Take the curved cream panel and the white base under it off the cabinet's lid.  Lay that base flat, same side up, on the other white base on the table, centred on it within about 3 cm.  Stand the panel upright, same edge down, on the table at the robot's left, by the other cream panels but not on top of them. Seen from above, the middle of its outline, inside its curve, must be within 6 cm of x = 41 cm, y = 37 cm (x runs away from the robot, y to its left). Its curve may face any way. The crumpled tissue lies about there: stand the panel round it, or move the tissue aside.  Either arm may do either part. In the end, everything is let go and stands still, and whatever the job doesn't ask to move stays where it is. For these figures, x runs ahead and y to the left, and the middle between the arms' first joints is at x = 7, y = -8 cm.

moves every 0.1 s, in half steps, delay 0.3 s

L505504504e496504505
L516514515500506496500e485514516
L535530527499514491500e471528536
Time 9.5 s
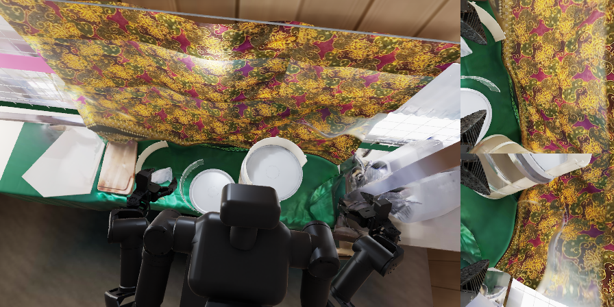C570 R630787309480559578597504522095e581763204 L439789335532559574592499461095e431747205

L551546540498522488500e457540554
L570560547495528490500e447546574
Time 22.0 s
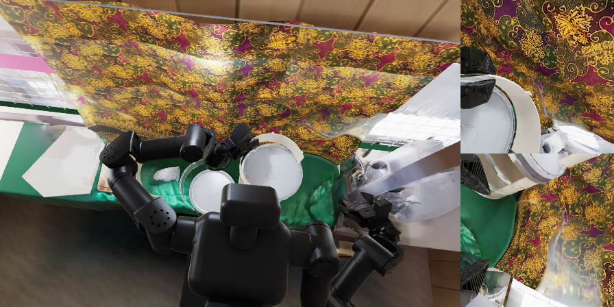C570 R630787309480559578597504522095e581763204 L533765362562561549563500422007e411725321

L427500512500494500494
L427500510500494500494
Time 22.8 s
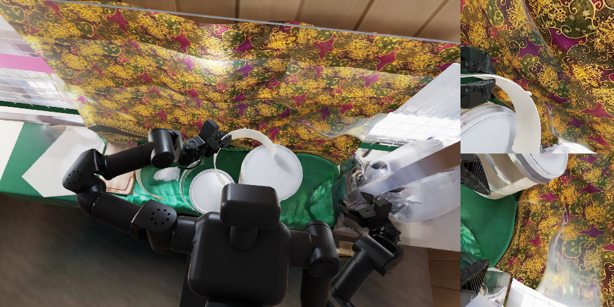C570 R630787309480559578597504522095e581763204 L504765366558561553567500426007e390715300

L426510507499494502494
L428512508500494500494
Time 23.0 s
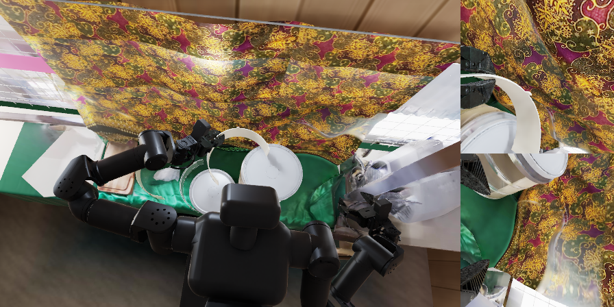C570 R630787309480559578597504522095e581763204 L497765367558561554569500427007e387712293

L424520507497492501494
L424522507497492501494
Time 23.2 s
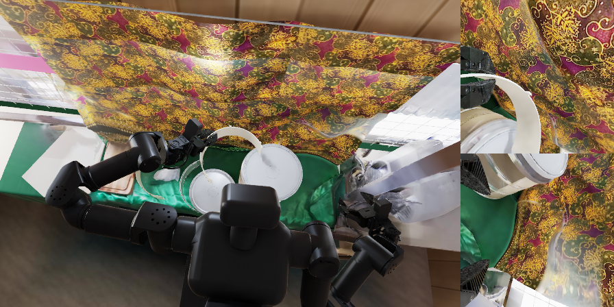C570 R630787309480559578597504522095e581763204 L490765368556561555570500429007e384709287

L425526509500490500494
L424532509499488502494
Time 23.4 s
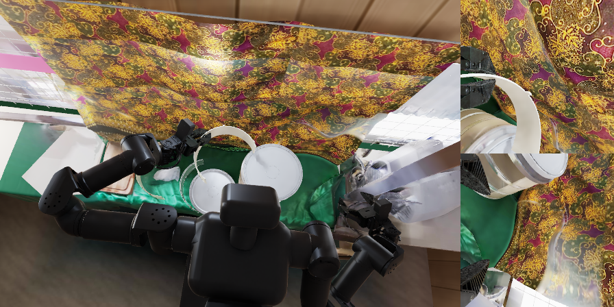C570 R630787309480559578597504522095e581763204 L483766368556561556571500430007e382706281

L425536505497490501494
L427538506497490501494
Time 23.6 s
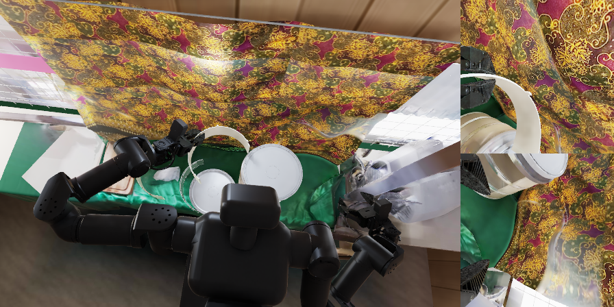C570 R630787309480559578597504522095e581763204 L476767369555561558573500431007e381703276

L428544504497488501494
L430544503497488501494
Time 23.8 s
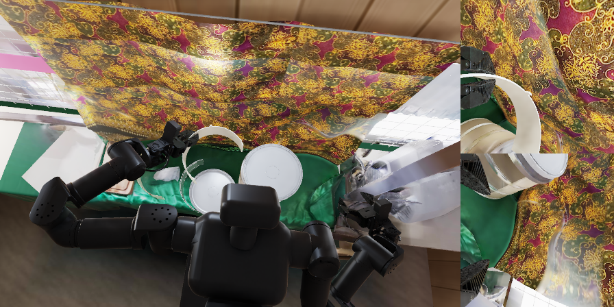C570 R630787309480559578597504522095e581763204 L470770370553561559575500433007e381701272

L431550501497488501494
L433554501497488501494
